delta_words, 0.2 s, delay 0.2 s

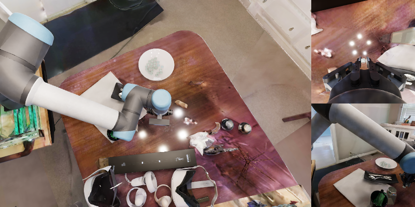R 21 886 185, -1 100 1, -100 -1 7, 18. Camera 948, 0 96 27, 100 0 0

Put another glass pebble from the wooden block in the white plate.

R right 2 up 9 tipright 1 close 18
